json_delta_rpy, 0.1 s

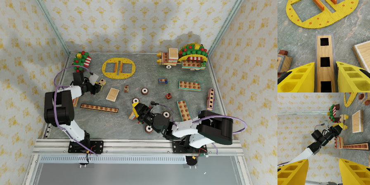R 181 19 177, 67 74 -3, -2 -2 -100, 49. L 402 276 55, 60 -40 -69, -55 -83 0, 31. Camera -165 3 954, 49 -1 -87, 0 -100 1

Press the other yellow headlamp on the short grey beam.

{"left": {"position": {"x": 0.2, "y": 0.0, "z": -0.7}, "grip": 0.00}}
